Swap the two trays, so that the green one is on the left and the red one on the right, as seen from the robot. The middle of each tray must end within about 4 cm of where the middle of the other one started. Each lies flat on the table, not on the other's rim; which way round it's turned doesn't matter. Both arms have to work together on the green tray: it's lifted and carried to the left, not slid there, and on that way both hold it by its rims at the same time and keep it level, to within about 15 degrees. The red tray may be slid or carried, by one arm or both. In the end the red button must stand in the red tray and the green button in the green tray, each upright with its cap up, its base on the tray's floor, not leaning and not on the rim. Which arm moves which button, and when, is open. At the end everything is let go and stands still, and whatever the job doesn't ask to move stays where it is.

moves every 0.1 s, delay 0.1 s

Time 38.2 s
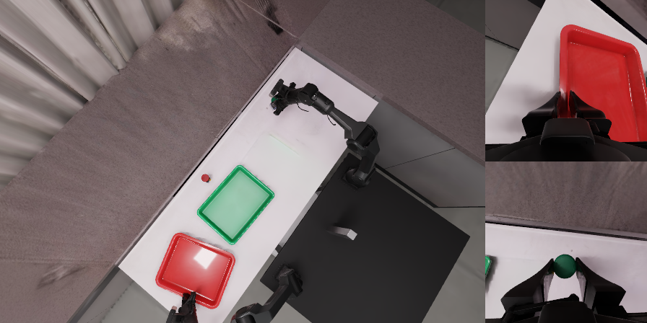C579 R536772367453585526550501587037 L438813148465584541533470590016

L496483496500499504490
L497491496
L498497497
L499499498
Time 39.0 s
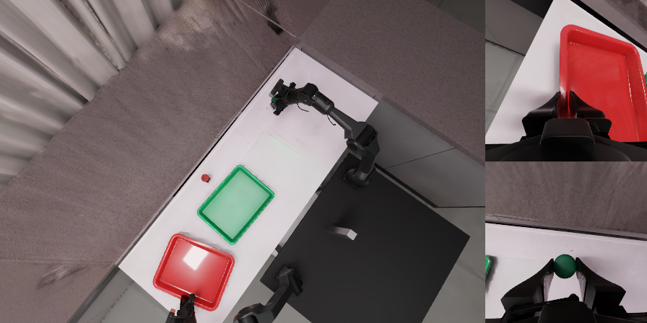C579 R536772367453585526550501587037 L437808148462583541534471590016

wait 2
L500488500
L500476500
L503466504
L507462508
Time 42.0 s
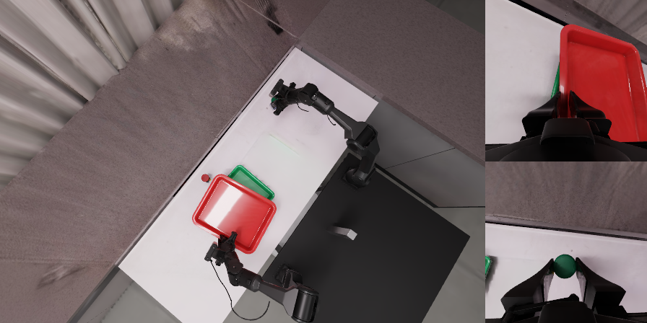C579 R536772367453585526550501587037 L480792216468581548546469583016

L514512533497503500490
L513511534496503501490
L512511534496503501490
L511510535497503502490
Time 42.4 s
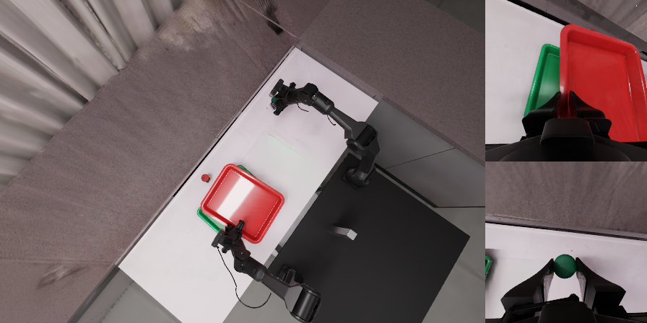C579 R536772367453585526550501587037 L489793230473582550550468580016

L509508537497503503490
L507508538498503503490
L506509539498503503490
L506509540498503504490
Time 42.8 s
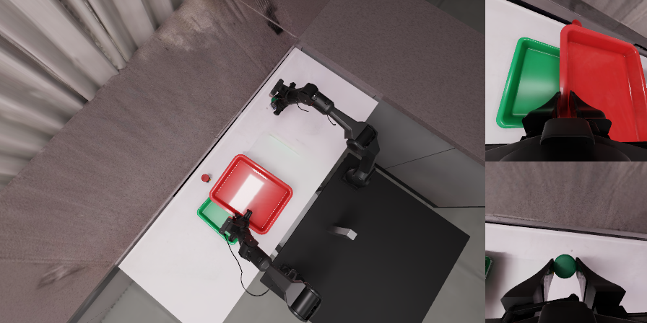C579 R536772367453585526550501587037 L497793241477583551554467578016

L506508541498502505490
L506507542498502505490
L507506543499502506490
L507505544500503506490
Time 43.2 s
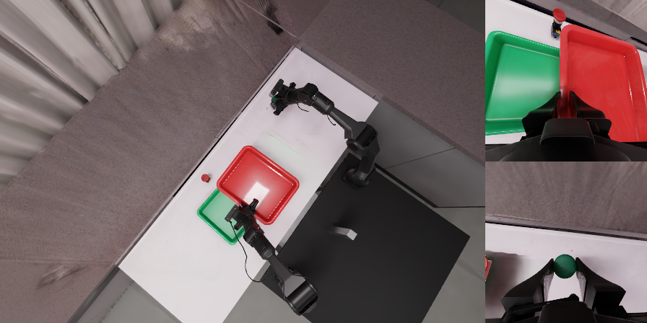C579 R536772367453585526550501587037 L503793251479584550555468577016

L508504545501503506490
L509503547502503506490
L510502547502502506490
L512502547502502507490
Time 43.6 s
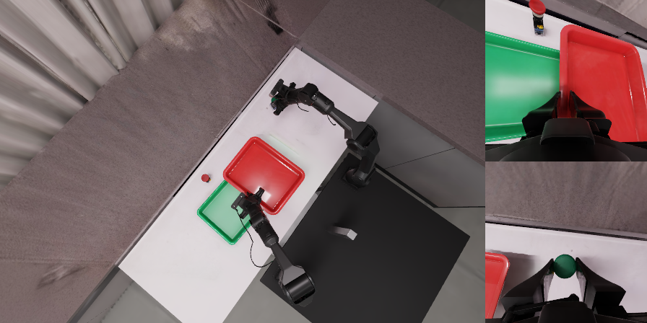C579 R536772367453585526550501587037 L509794263481585549557469576016

L513502547503502507490
L514501547503503507490
L515500548503503506490
L516498550504503506490
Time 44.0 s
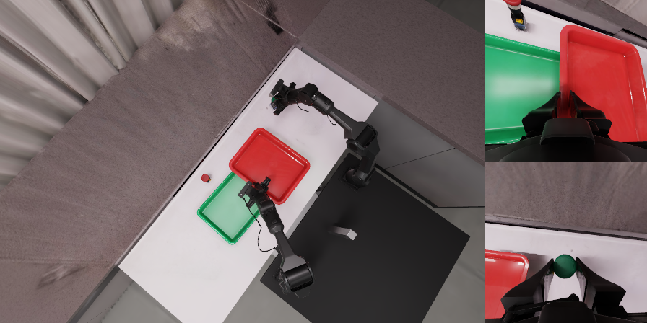C579 R536772367453585526550501587037 L516795274480586548556470577016

L517498549504503506490
L517501549505504507490
L517505549505504507490
L516507547505504507490
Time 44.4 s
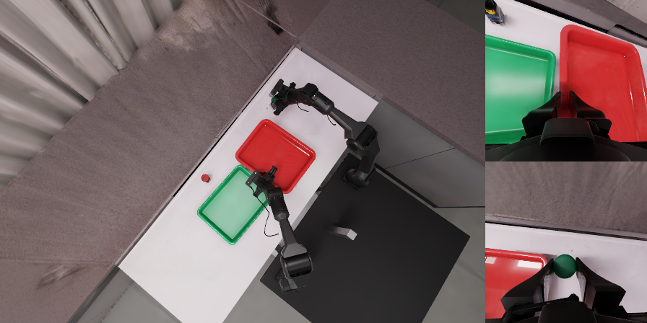C579 R536772367453585526550501587037 L523796286480586547556471578016

L512515540505504507490
L508523534506504507490
L502527527506505507490
L499527524507505507490
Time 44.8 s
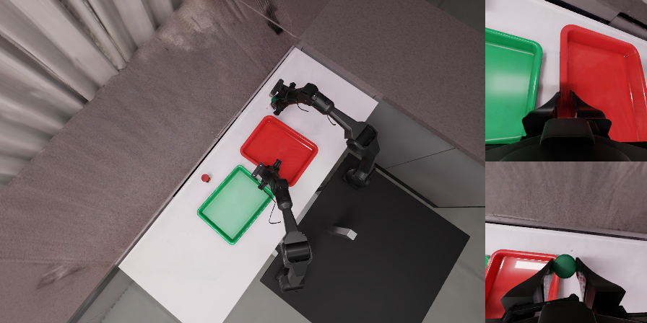C579 R536772367453585526550501587037 L528805294479587544555473579016

L499519521508506507490
L500514518508506506490
L501510517507507506490
L501511515506507506490
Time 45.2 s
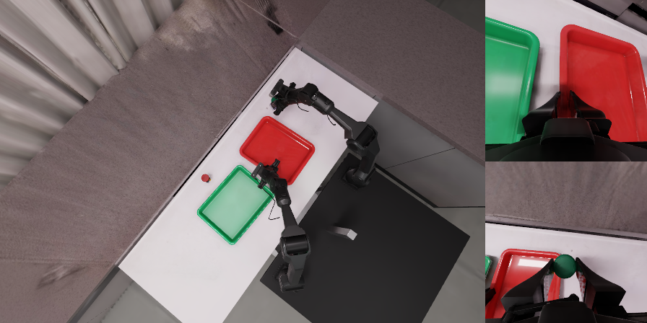C579 R536772367453585526550501587037 L528813296478586546554471579016

L501509513505507506517
L502507512504507505517
L502505511503507505513
L502505509502508506500
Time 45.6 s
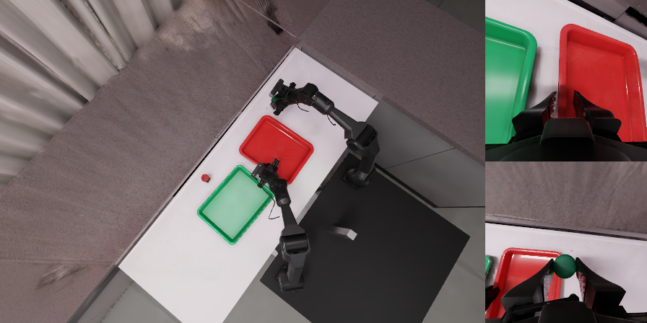C579 R536772367453585526550501587037 L527813297477585548553470579031

L502505509502508506500
L502505509502508505500
L501504507502507505500
L505485493501506504500
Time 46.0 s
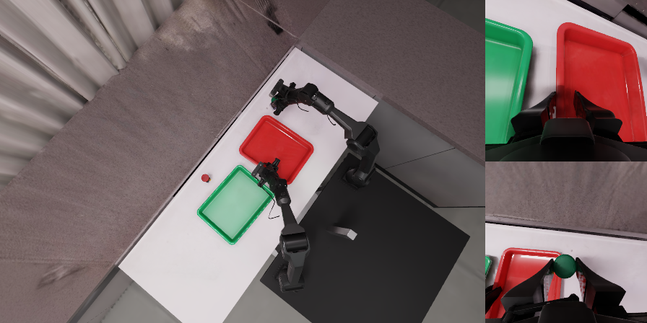C579 R536772367453585526550501587037 L528815298477584550556469577032

L510465479500504503500
L509467481
L505477490
L501492495
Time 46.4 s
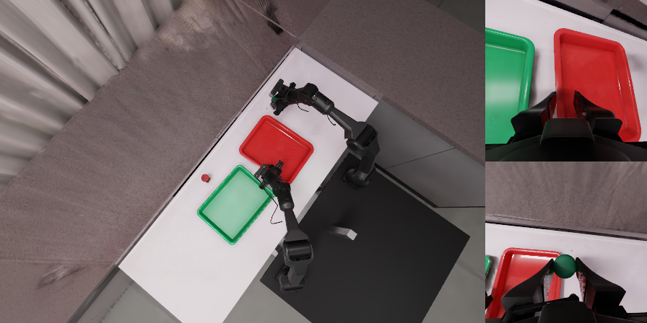C579 R536772367453585526550501587037 L530807295477582552560470574032

L499499495
L499499495
L499498496
L499498497
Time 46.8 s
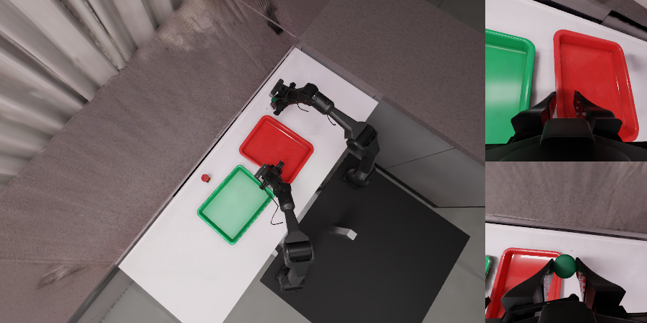C579 R536772367453585526550501587037 L531807294477583551560471574032

L499498498
hold
hold
hold
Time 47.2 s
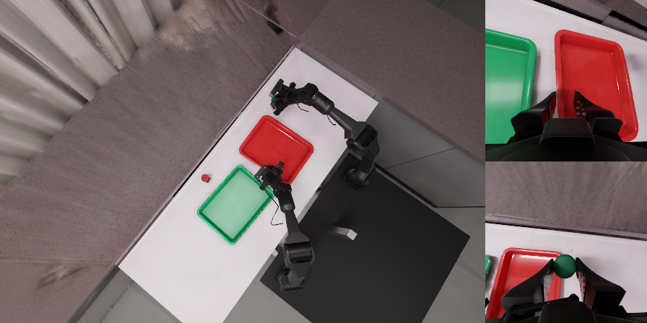C579 R536772367453585526550501587037 L531806294477583551560471574032

hold
R496502488500499499490 L489498497500503502500
R492504477500498499490 L477496495500506504500
R487505467501496500490 L466494493500508505506
R483504460501495501490 L461492493501509506506
R483503459501495501490 L460491493502510506507
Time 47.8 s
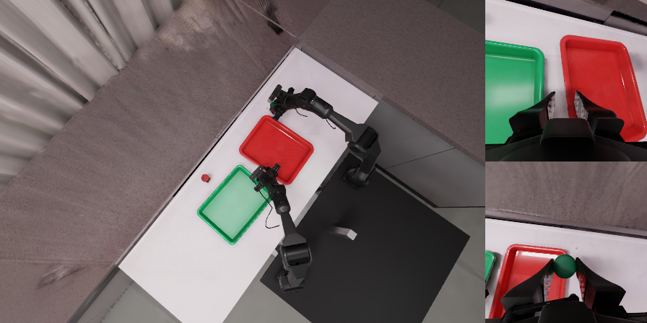C579 R535774360454585524547501588037 L523805291477583551566475571036

R484503460501495501490 L461491493502511506500
R484504461502495501490 L460491494502511506505
R484505461502496500490 L460491494502511507500
R484505461502496500490 L460490495502510507506
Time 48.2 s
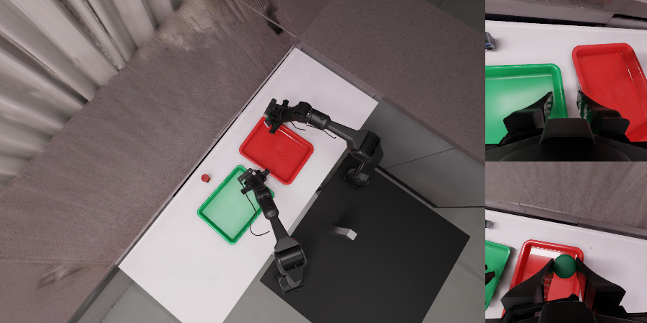C579 R529776345452585520542502591037 L511804286480583552575479562044

R484506461501496500490 L459489495503510507500
R484506461501495501490 L459488496502510507506
R484506461501495501490 L458489495502510506500
R484505462502495501490 L459492495501510505505
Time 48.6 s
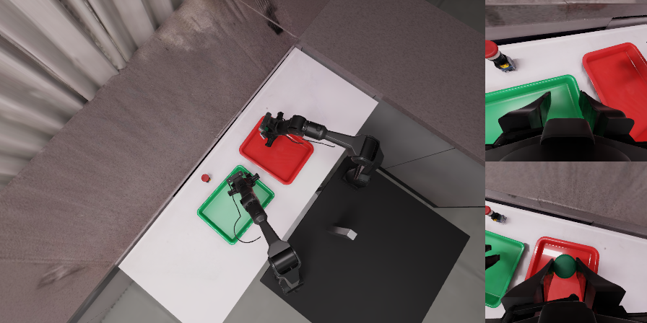C579 R525778331451585517537502593037 L498801283481581555584485552051

R484505462502495500490 L459495494500509505500
R484505462502495500490 L460497494500510505505
R484507461502495500490 L461496493500509504500
R483509461502495500490 L461495494501510504506
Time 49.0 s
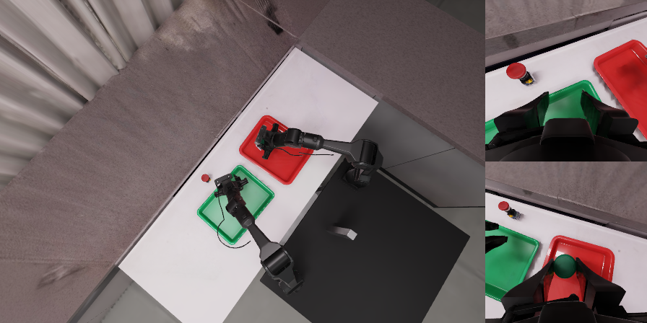C579 R520779318449585515531502595037 L484798280482580557591491541058

R483511461502495500490 L461494494501510504500
R483513462502495499490 L462494494501510503505
R483512462502495499490 L462494494501509503500
R482510462502495500490 L464496497501509503505
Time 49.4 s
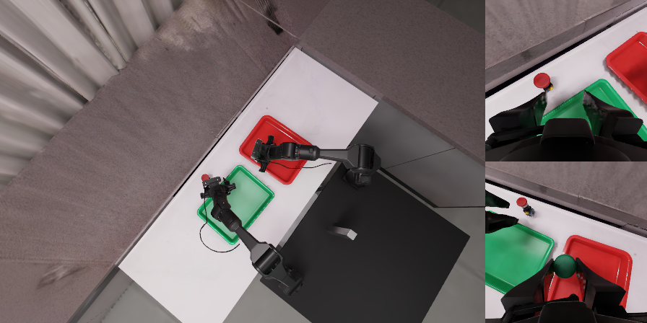C579 R516781304449585512526502597037 L471796276484580558596498529065

R481507462502495501490 L465499500502509503500
R481507462502495501490 L475507509502506501500
R481506462502495501490 L485513515503504499500
R482506462503495500490 L495509514503501497500
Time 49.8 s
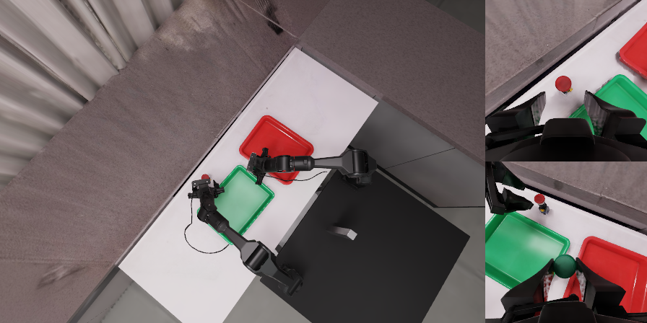C579 R511784291448585508520503598037 L459798275486580558598503520069

R483506462503495500490 L500503511503500497500
R484507462503495500490 L503495509504500498500
R484507462503495500490 L503492508504500498500
R484506462503495500490 L503492508504500498500
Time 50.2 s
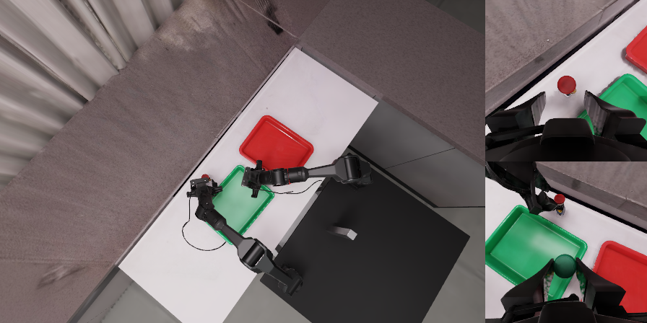C579 R506786277447585505515503599037 L457802276487581558598503519069

R485505464503496500490 L503492508504499498500
R490502476503497500490 L503495506504499498500
R492506482503498501490 L503497504
R493509486503498501490 L501498503
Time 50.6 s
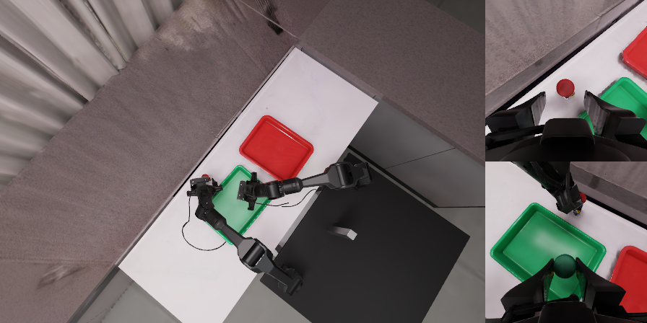C579 R502790263448585502509503600037 L458800278488579560598500520069

R492510488503498501490
R492506490503498502490
R493505494503499503490
R494503497503499503490
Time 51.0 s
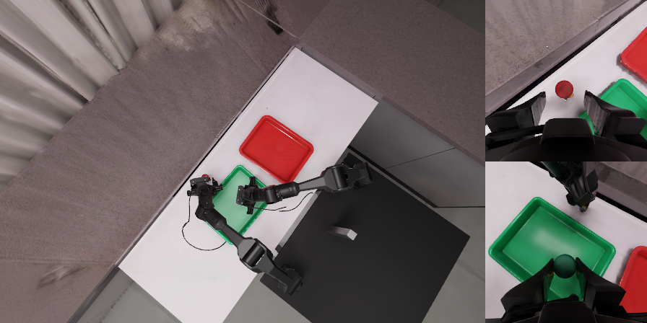C579 R501794260449586502508503600037 L458800278488579560598500520069

R495503499503499503490
R497506501503499502490
R497507501503499501490
R497507501503499501490
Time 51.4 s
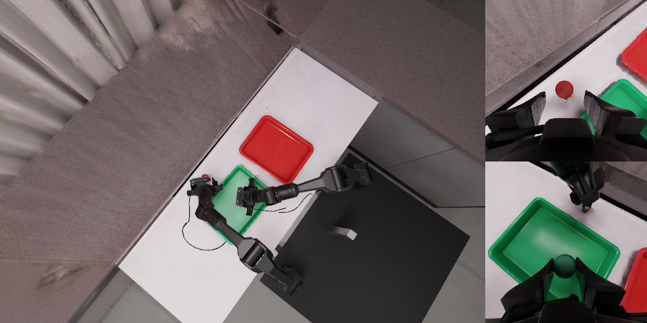C579 R500796259448585501508503600037 L458800278488579561598500520069

R497506501503499502490
R498503501503499502490
R498500502503499502490
R498498502503499502490
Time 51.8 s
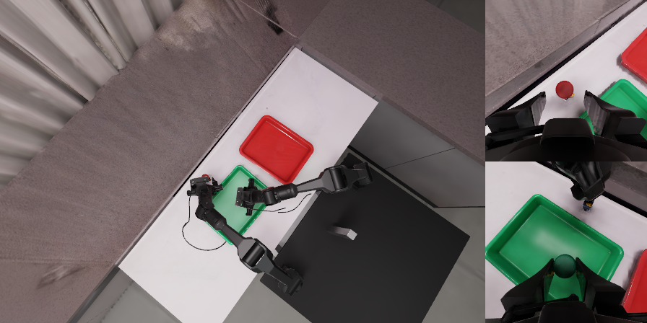C579 R500799259448585501508503600037 L458800278488579561598500520069

R498497502503499502490
R498497502503499501490
R498497502503499501490
R499497501
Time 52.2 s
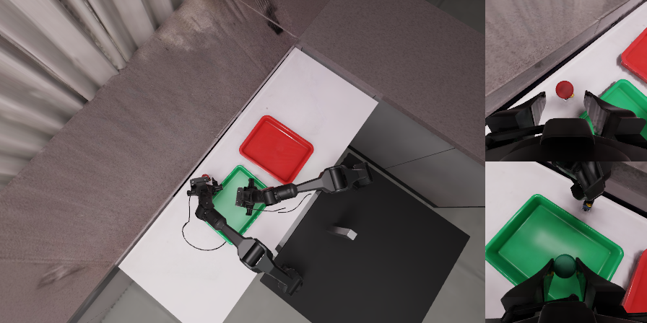C579 R500799259448585502507503600037 L458800278488579561598500520069

R499497500
R499498500
R499498500
hold
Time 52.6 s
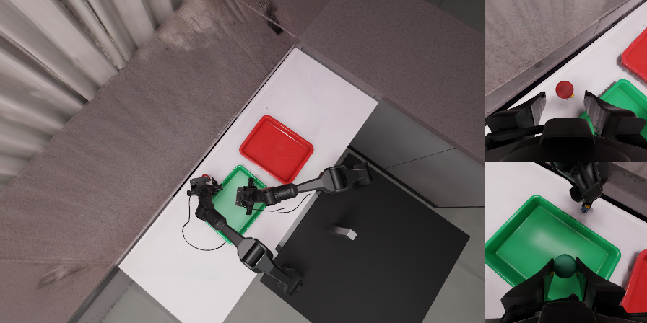C579 R499799260447585503507501600037 L458800278488579561598500520069

hold
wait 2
R501508499 L500504503
R500515498 L499507506
R500520498 L498512510
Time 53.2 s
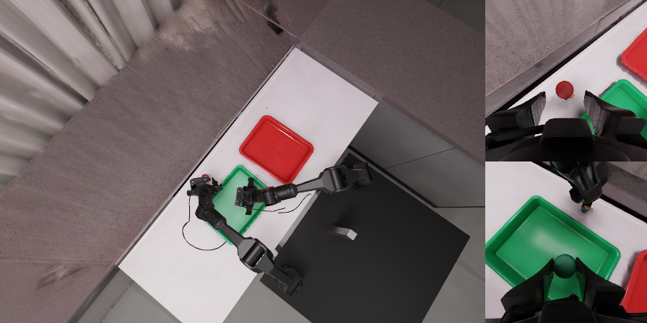C579 R499799260447585503507501600037 L458800278488579561598500520069

R500523498 L497515513
R500519499 L496513512
R500514499 L496510510
R500508499 L496506507
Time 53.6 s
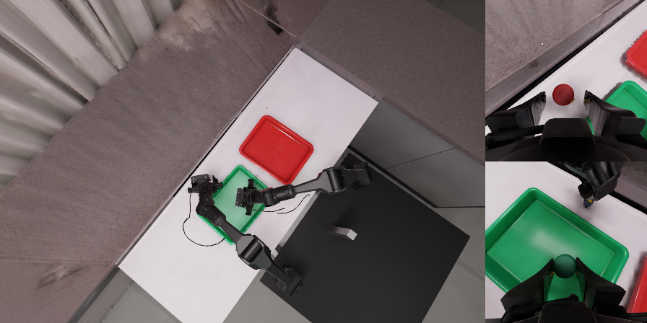C579 R499805260447585503507501600037 L458806282489579560598500519069

R501506499 L496503506
R502505500500500500525 L497500504500500501460
R502506500500500500525 L498499503500500501460
R502506500500500499521 L498498501500500501460
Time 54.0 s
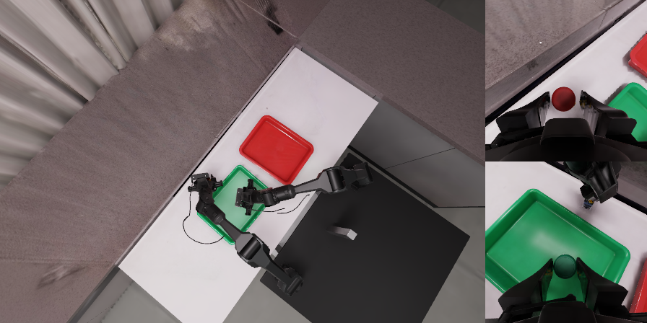C579 R499805260446584503508501600058 L457807283488579561598500519036

R502504500 L498498501499500501464
R501503500 L498498501499500501464
R501503500 L498498500500500501464
hold
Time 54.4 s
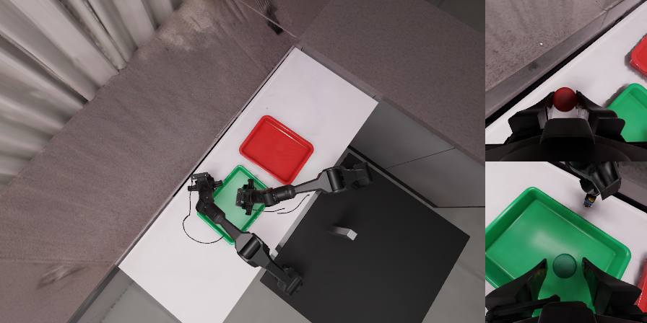C579 R499806260447585503508501600062 L457807284488579560598500519036

R507492499 L500489499
R514482498 L500479499
R519470498 L501466499
R522460498 L501457499
